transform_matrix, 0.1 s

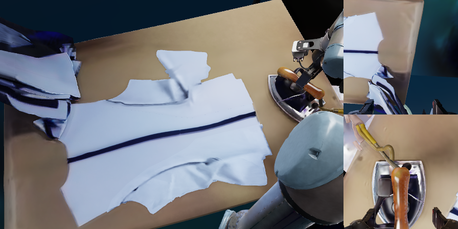R 494 -603 134, -1 1 -100, -42 91 1, 88. L 376 374 426, 49 1 -87, -4 100 -1, 88. Camera 155 -39 955, 38 -11 -92, -28 -96 0
right matrix: -0.907 -0.421 -0.012 0.494 -0.421 0.907 0.008 -0.603 0.007 0.012 -1.000 0.134; gripper: 0.088
left matrix: -0.871 -0.038 0.490 0.376 -0.037 0.999 0.011 0.374 -0.490 -0.008 -0.872 0.426; gripper: 0.088

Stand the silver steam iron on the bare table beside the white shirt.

right matrix: -0.907 -0.421 -0.010 0.496 -0.421 0.907 0.007 -0.604 0.006 0.011 -1.000 0.159
